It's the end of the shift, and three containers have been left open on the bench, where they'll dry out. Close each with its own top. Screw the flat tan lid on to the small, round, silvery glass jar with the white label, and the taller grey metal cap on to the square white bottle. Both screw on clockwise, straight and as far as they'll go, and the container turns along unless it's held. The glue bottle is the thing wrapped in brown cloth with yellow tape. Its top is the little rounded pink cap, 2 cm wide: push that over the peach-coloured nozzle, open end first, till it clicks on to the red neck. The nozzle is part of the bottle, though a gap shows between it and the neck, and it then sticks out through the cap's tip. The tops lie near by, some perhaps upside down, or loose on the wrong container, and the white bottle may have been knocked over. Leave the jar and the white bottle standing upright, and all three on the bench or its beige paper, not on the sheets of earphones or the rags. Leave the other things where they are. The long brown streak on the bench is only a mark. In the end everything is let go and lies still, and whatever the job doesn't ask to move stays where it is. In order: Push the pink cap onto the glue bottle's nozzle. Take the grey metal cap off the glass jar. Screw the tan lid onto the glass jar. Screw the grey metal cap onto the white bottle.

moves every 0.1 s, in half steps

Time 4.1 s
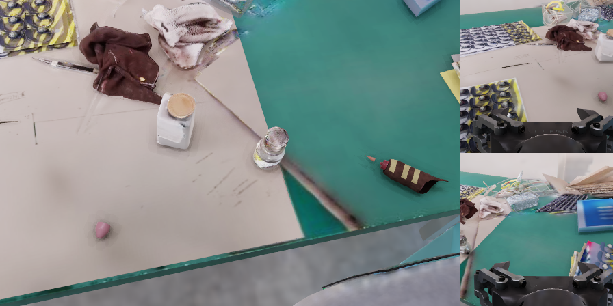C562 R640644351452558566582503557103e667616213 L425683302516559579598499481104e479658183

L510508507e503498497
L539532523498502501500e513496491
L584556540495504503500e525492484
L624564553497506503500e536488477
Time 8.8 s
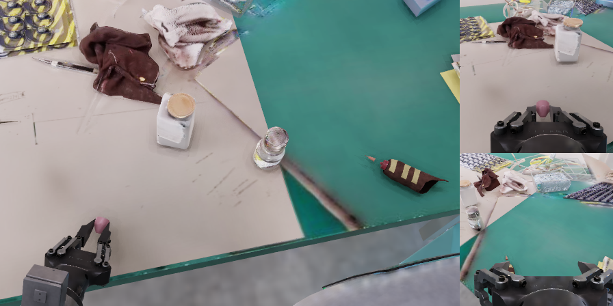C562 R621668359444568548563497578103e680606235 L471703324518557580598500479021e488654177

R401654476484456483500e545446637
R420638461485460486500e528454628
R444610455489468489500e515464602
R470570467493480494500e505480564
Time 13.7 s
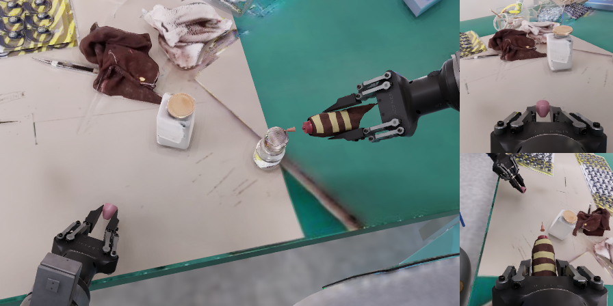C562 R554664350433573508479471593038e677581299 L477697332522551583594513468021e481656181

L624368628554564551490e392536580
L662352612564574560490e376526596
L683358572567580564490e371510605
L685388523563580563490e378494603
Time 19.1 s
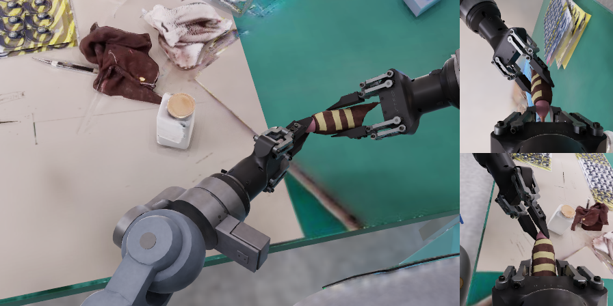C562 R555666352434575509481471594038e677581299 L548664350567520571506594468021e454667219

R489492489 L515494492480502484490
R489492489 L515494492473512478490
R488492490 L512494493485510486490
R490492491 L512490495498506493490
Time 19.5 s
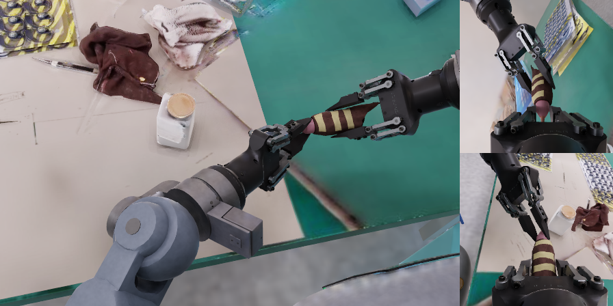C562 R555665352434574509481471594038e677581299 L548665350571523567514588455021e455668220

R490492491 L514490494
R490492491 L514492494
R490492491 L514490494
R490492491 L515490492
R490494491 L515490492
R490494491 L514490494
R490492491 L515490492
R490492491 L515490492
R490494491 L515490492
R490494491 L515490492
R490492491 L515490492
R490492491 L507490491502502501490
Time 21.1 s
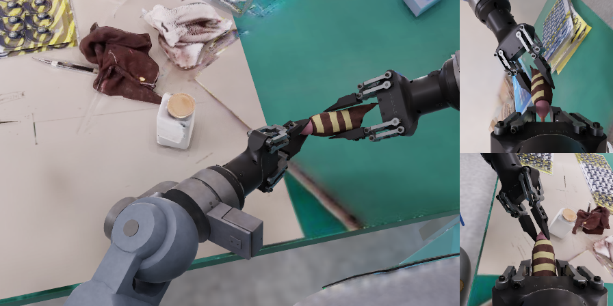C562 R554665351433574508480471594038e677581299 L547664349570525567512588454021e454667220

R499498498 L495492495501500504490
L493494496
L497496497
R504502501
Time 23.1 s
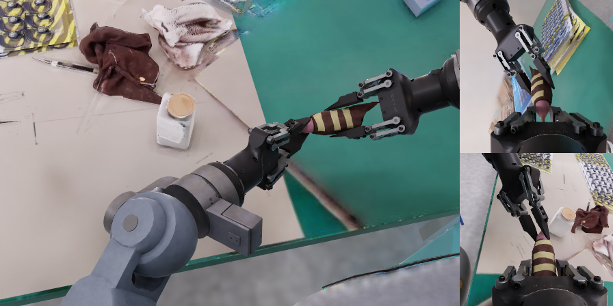C562 R555665352433574509480471594038e677581299 L548664350571525566510589455021e454668222

R494496492 L522498494499506496490
R492496492 L521496493499504496490
R491496489 L519496491
R491494489 L517496490
R491494489 L517496490
R491496489 L517496490
R491496487 L517496490
R491496487 L517496490
R491494489 L517496490
R489494489 L517494490
R489494489 L517494490
R491494489 L517496490
R491494489 L517496490
R489494489 L517494490
R489494489 L517494490513512497490
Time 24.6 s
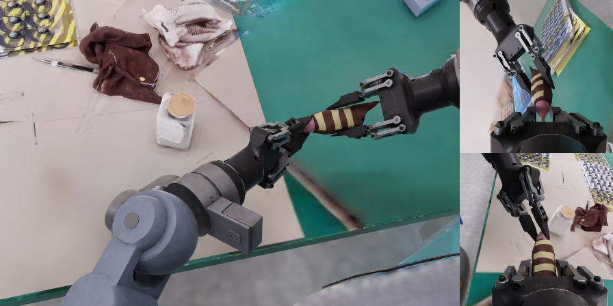C562 R555665352434574510481471594038e677581298 L548664351572524565510589456021e454668222

R491494489 L518494488528520497490
R489496487 L518496488526512503490
R489496487 L516498488517502507490
R489496487 L518496488512498508490
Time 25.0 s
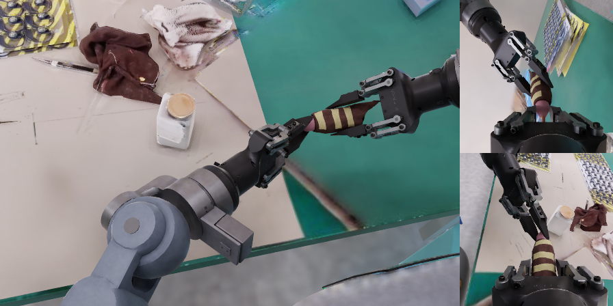C562 R555665352434574510481471594038e677581298 L548664351573517566504596471021e453667220

R489496487 L518496488514498510490
R489494487 L518496488501496502490
R490494485 L518498488488494492490
R490494485 L515500490484492489490
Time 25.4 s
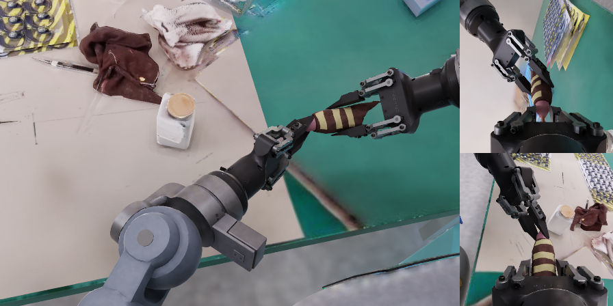C562 R555665352434574510481471594038e677581299 L549664351569518570504596471021e455667219

R487494486 L515498490484492489490
R487494486 L515498490478502483490
R489494487 L515498490471512477490
R489492489 L514496494483512485490
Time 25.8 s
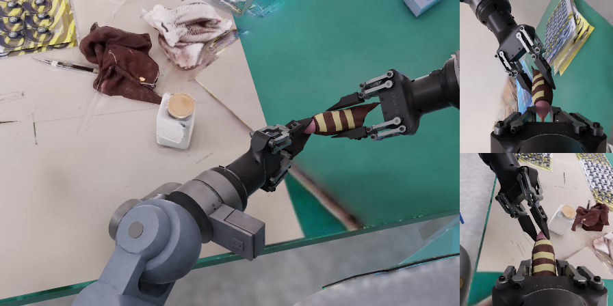C562 R555665352434574509480471594038e677581299 L549665350571523567514589456021e457669219

R488492490 L514494494497506495490
R488492490 L515494492
R489492489 L515494492
R489492489 L515494492
R489494489 L515494492
R489494489 L515494492
R489492489 L515494492
R489492489 L515494492
R489494489 L515494492
R489494489 L515494492
R489492489 L515494492
R489492489 L515494492
R489494489 L508492492500502500490
R489494489 L501492490499500502490
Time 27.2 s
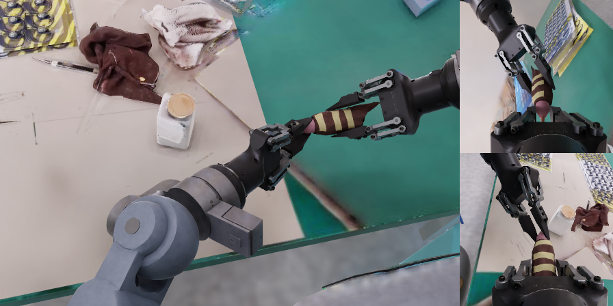C562 R555665352434574509480471594038e677581299 L548664350571523567513588455021e457669220

R490492491 L499492489
R492494492 L498494491499500502490
R495498495 L496496493499500504490
R497500497 L495496495499500504490
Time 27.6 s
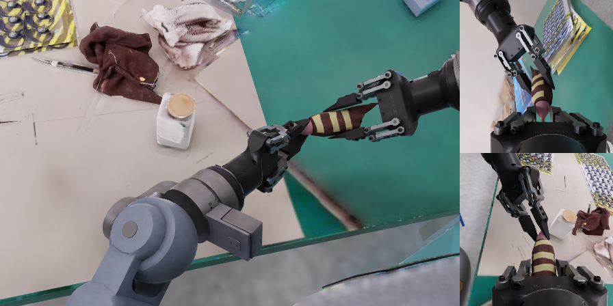C562 R554664351433573508480471593038e677581299 L547663349570525567511589455021e455668219

L493496496499500504490
L494498498
R503502503
R505502504
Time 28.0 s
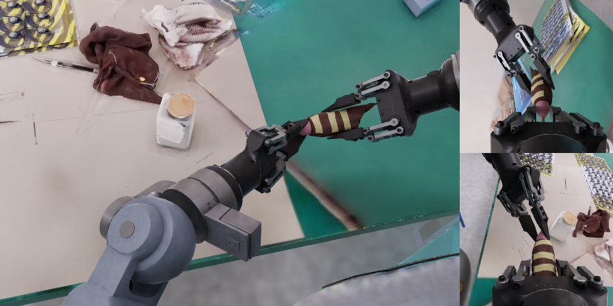C562 R553664350432573508479471593038e677581299 L546663348570526567510589455021e455667219

R503502503
R503502503
R503502503
R503502503
R503502503
R503502503
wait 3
L498500499
hold
L506502502
L514502502501502498490
L516502502499504496490
L513500499
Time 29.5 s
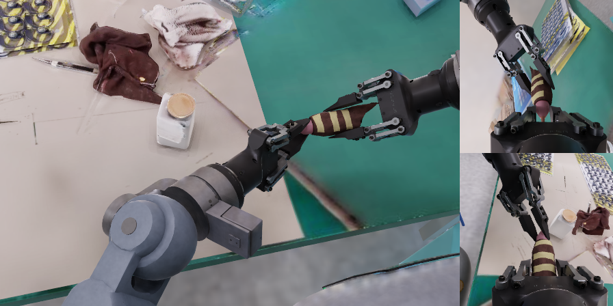C562 R554664351433574508480471594038e677581299 L547663349570526566511588454021e455668220

R497498497 L513500497
R495498495 L518500497501504496490
R495498495 L521500498501506496490
R493496494 L522500496501506496490
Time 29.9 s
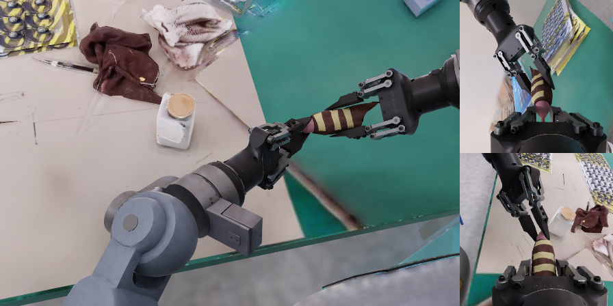C562 R555665352433574509481471594038e677581299 L548664350571525566511588455021e456668221

R492496492 L524498494499506496490
R491496489 L523498492499506496490
R491494487 L520496489501506496490
R489494487 L520496489501506496490
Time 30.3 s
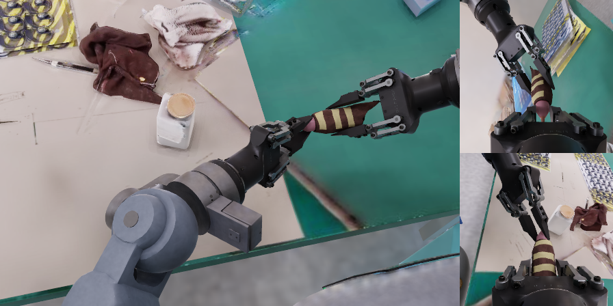C562 R555665353434574510481471594038e677581299 L549664351572525565511588455021e456669222

R489494487 L518494488
R487494486 L518494488
R487492486 L518494488
R487492486 L518494488
R487494486 L518494488
R487494486 L518494488
R487492486 L518494488
R487492486 L518494488
R487492486 L518494488
R487492486 L518494488
R487492486 L518494486513512497490
R487492486 L518494486528518497490
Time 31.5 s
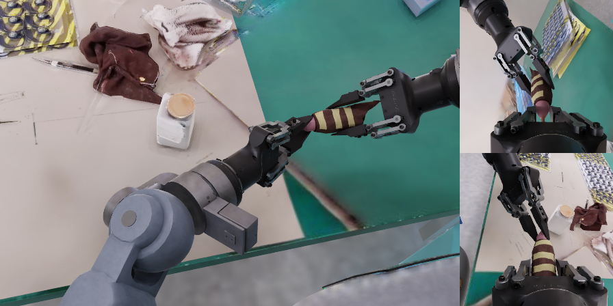C562 R555665353434574510481471594038e677581298 L549664351574520564509591461021e455668222

R488494484 L518496486526512503490
R488494484 L518496486517502507490
R488494484 L518494486514498510490
R488494484 L518494486514498510490
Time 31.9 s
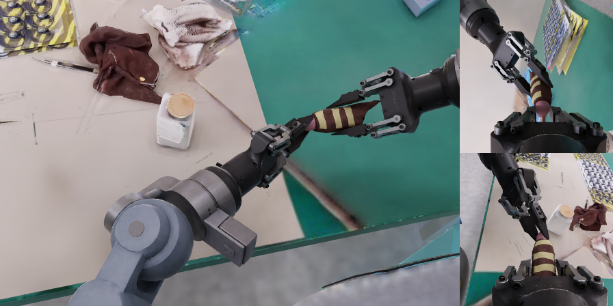C562 R555665353434574510481471594038e677581298 L549664351572517567502596474021e455668220

R488494484 L518496486501496502490
R488494484 L518498486488494492490
R488494484 L518496486484494489490
R488492484 L518496488484492489490
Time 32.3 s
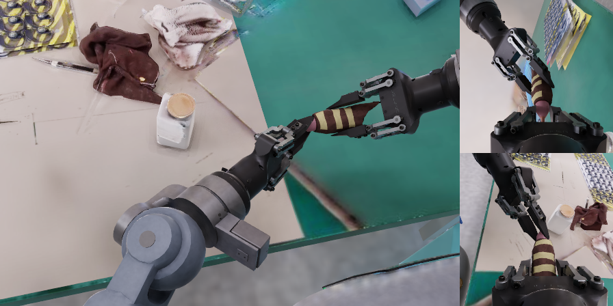C562 R556666353434574510481471594038e677581299 L549664351567520571506594468021e458669218

R487492486 L518496488478502483490
R487492486 L518496488473514476490
R487490488 L515494492486512484490
R487490488 L515492492497506495490
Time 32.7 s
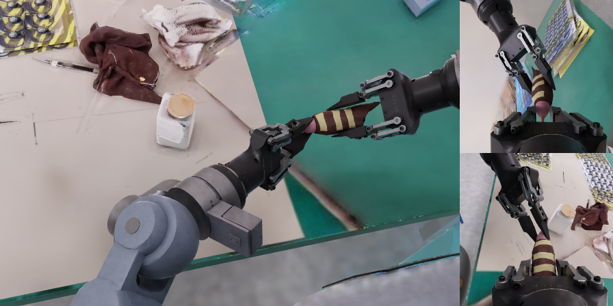C562 R556666352434575509481471594038e677581299 L549665350571522566514588455021e459670220

R487490488 L515492490
R487490488 L515492490
R487490488 L517492490
R487490488 L517492490
R487490488 L515492490
R487490488 L515492490
R487490488 L515492490
R487490488 L517492490
R487490488 L517492490
R487490488 L515492490
R487492488 L515492490
R487492488 L508490488500502500490
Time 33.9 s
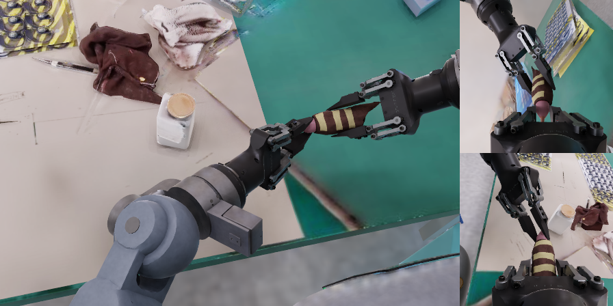C562 R556666352434574509481471594038e677581299 L549665350571523566514588455021e458670220

R487490488 L501490488499500502490
R489492489 L499490489499500504490
R492494492 L498492491
R493496494 L498492493501500502490
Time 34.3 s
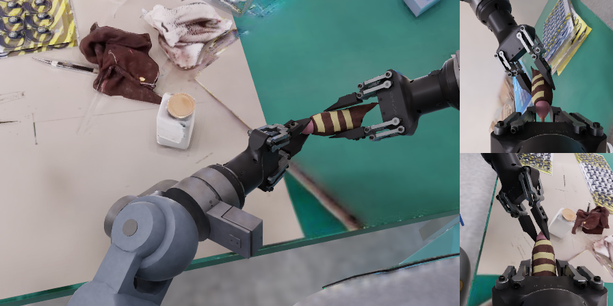C562 R554665351433574509480471594038e677581299 L548664349570525567512588454021e457669219

R497498495 L496496493501500504490
L496496493
L495496496499500504490
L497498497
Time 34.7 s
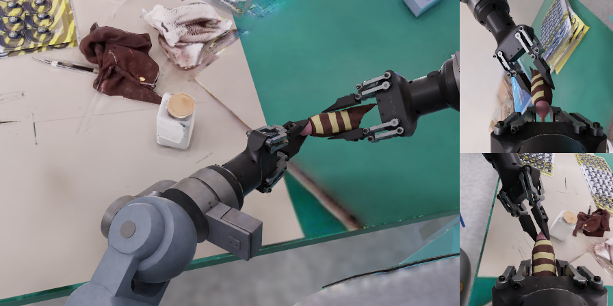C562 R553664350432573508479471593038e677581299 L547663348570527567510588454021e456668219

R503502503
R503502503
R503502503
R503502503
R503502503
R501502502
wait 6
L499500502500498500516
L499500502500498500516
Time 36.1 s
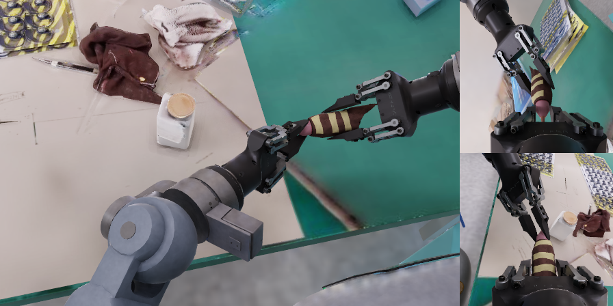C562 R554664350433574508480471593038e677581299 L546663348569527567509589454027e456668219

L500500500501500498513
R496496499 L508500494499502498505
R496496499 L505504497
R496496499 L505502497
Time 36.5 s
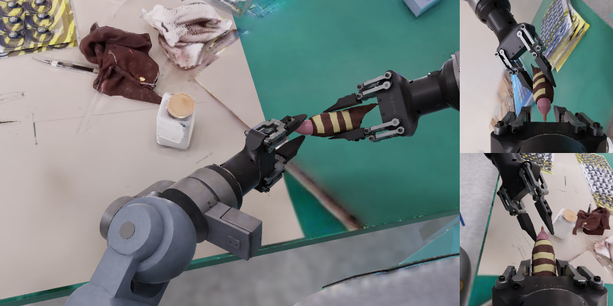C562 R554665351433574508480471594038e677581299 L546663349569527567510588454035e456668219

hold
hold
L486496490500500500518
L476494483500500500518
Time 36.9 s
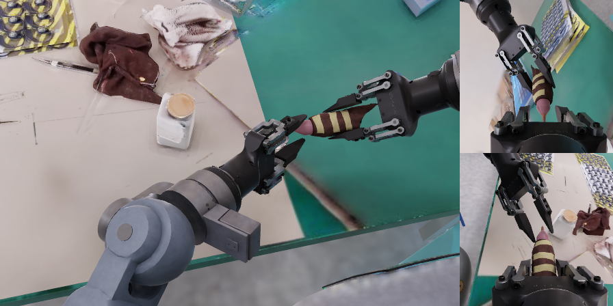C562 R554664351433574508480471594038e677581299 L545663347569527567510588454045e456667218

L472494482502500501513
L484496489
L486498492500500500507
L486496490500500500506
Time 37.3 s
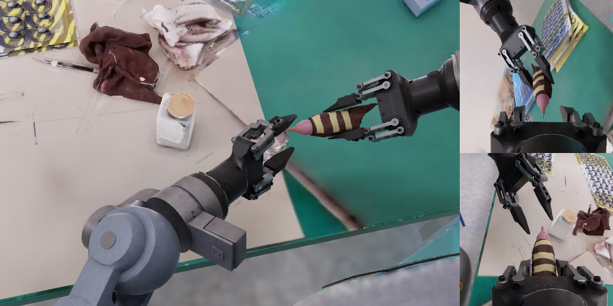C562 R554664350433574508480471594038e677581299 L541662345569527567511588454056e453665214

L486498490
L490498491
L490498493
L490496493
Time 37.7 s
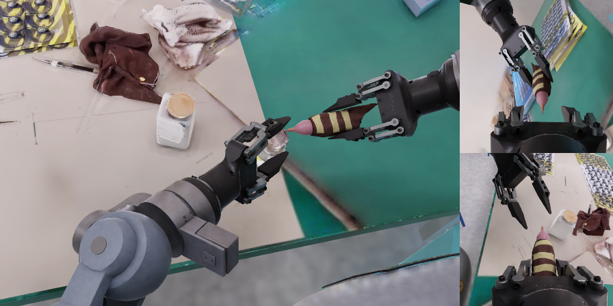C562 R554664350433574508480471594038e677581299 L539661343569527567511588454059e451663212

L490496493
L490498493
L495498496
hold
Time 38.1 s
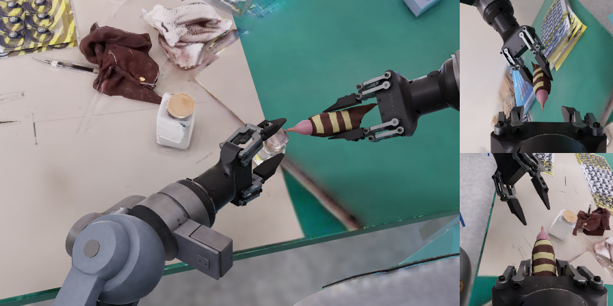C562 R554664350433574508480471594038e678581298 L538661343569526567511588454059e450661210

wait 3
R514508508500506500490e505506489
R553530527494520500490e518522464
R602560545487540501490e532544430
R642592550481556501490e538562401
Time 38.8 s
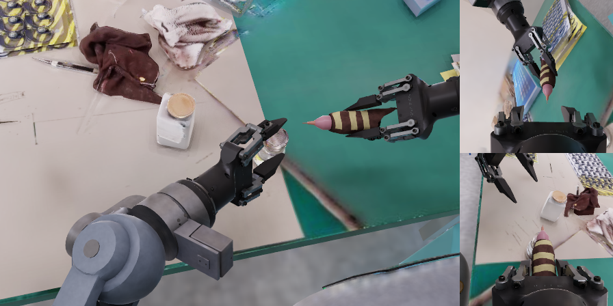C562 R567672356434573516498477597038e681587289 L538661343569526567510588455059e450661210

R658614530474562503490e532574384
R658630501472562505490e523576382
R636628476472554505490e510574389
R597606465476542504490e502562411
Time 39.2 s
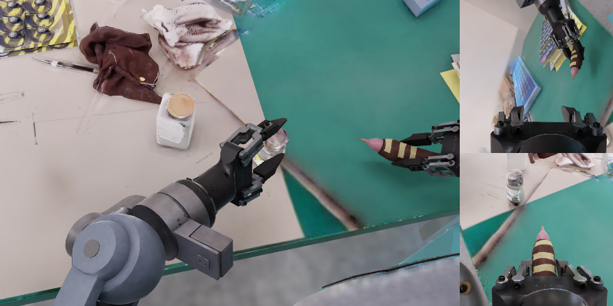C562 R595696355441576527537496593038e686600268 L538661343569527567510588455059e450661210

R558568472485526502490e499536446
R524528488494510500490e498514477
R507508498
R502504499
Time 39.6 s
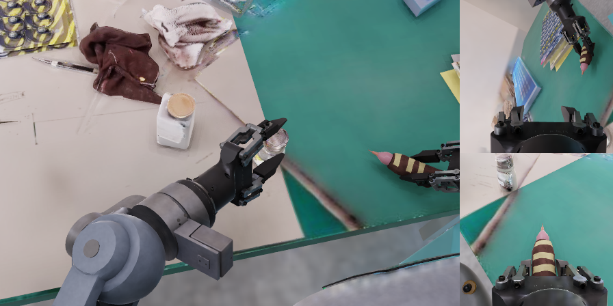C562 R600702353442577528544500590038e685605262 L538661343569527567510588455059e450661210

R502504499
R504502499
R504502499
hold
R500516500
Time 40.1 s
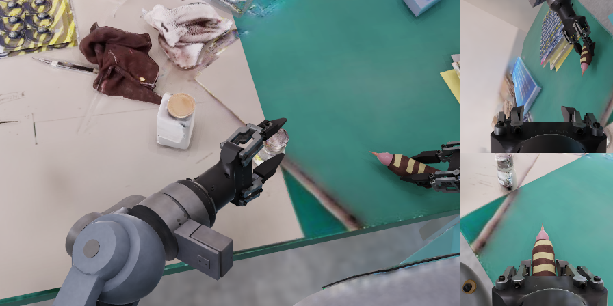C562 R600703353442577528544500590038e685604262 L538661343569527567510588455059e450661210

R500532500
R501528498
R502516501
R499504502
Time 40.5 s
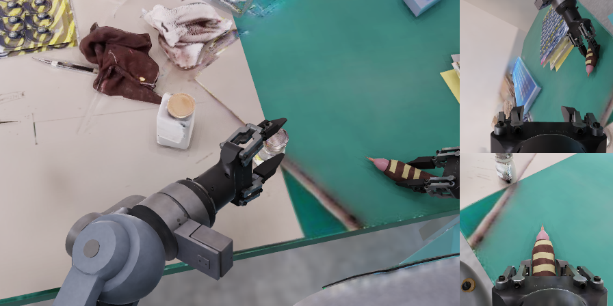C562 R600707353443577528544500590038e685603266 L538661343569527567510588455059e450661210

hold
R502500501500500500517
R502500501500500500517
R500500500500502500515
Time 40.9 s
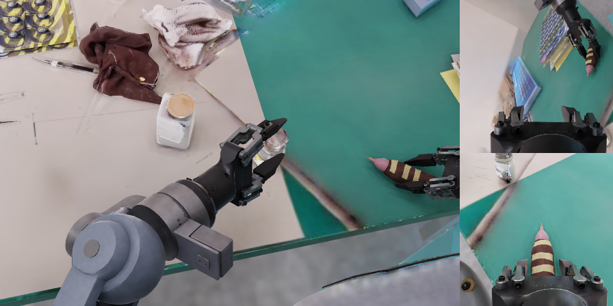C562 R601707353443577528544500590051e685603266 L538661343569527567510588455059e450661210

R500500500500500500505
hold
hold
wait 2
R500476500500500500528
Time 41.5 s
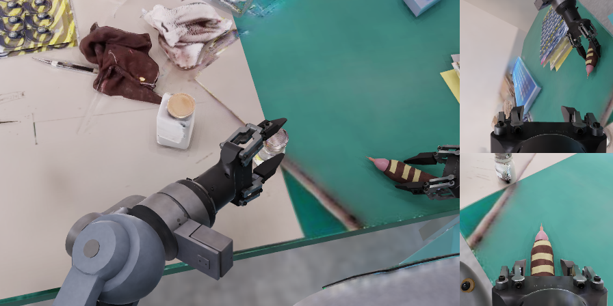C562 R601706353443577528544500590057e685603265 L538661343569527567510588455059e450661210

R500452500500500500528
R496438501502500501529
R496440499502500501514
R496464499502500501507
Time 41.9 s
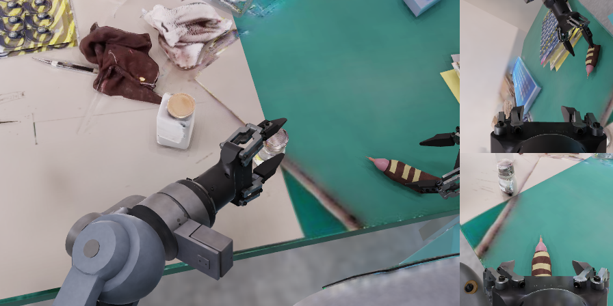C562 R601696353443577528544500590089e685606258 L538661343569527567510588455059e450661210

R498488501
hold
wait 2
R500500500501498498500e501496504
R503496505502492494500e503486519
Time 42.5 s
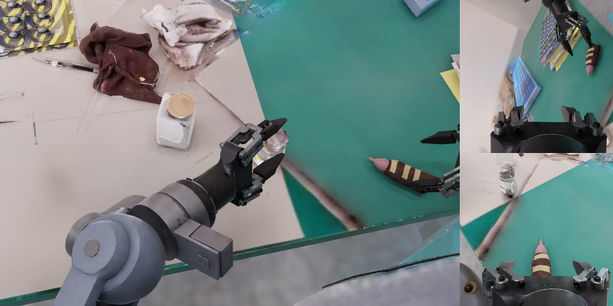C562 R600695353443577528543499590090e685605259 L538661343569527567510588455059e450661210

R503492513501484488500e505472543
R502486521505474483500e504460566
R500484529506466479500e502448584
R493480533507460475500e492440602
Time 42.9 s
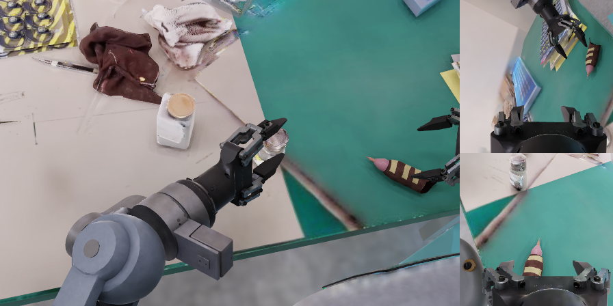C562 R600692357449584519523492597090e685597273 L538661343569527567510588455059e450661210

R483476539508456471500e482434615
R468474539506450471500e469434626
R454474539507446469500e452432636
R441470542509444469500e435436637
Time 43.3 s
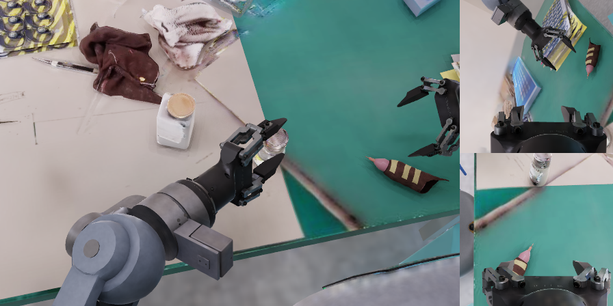C562 R593687364464593507484486598090e677583298 L538661343569527567510588455059e450661210

R422470534506442471500e419444635
R409476527506442471500e403452631
R396480517508442473500e391460621
R389482504506444477500e385470607
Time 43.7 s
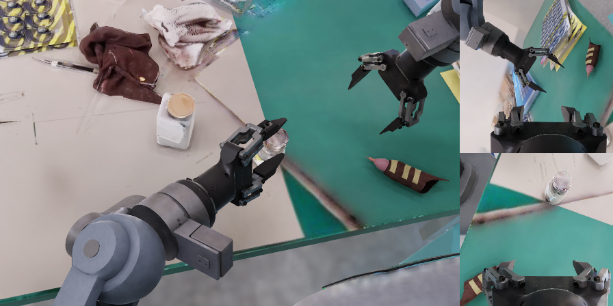C562 R573682368482598500443489582090e658574323 L538661343569527567510588455059e450661210

R387486495504446478500e382480594
R389488488503450480500e382488579
R394492479504456485500e389492564
R407494476503462488500e404496548
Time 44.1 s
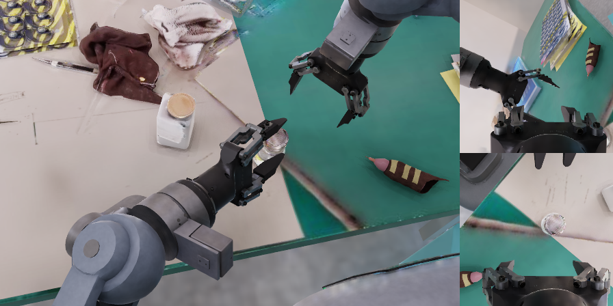C562 R552680365495600499418496558090e636571338 L538661343569527567510588455059e450661210

R424496475503470490500e419500536
R443498480502478492500e439502525
R466500486501488496500e463502514
R487500496e486502504
